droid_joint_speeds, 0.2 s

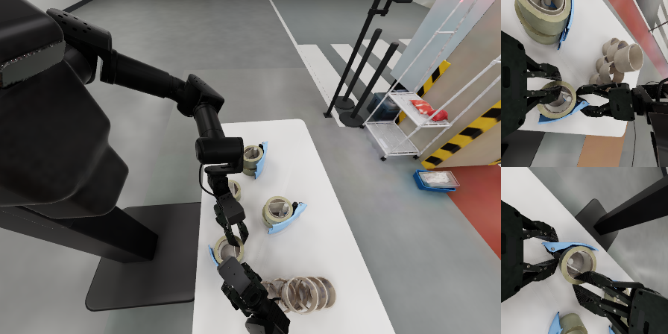R joints -60 -52 95 -71 -11 -31 67, 354 -229 26, -35 40 -85, 76 65 0, 41. L joints -53 19 -80 -99 70 57 18, 382 -138 59, 22 -52 -83, -91 -41 1, 13. Camera 403 -301 717, 5 60 -80, 100 -7 0

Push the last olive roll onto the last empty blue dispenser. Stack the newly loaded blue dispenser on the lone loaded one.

[0.00, 0.00, 0.00, 0.00, 0.00, 0.00, 0.00, 1.00, -0.02, 0.00, 0.04, -0.03, 0.06, 0.03, 0.03, 0.74]
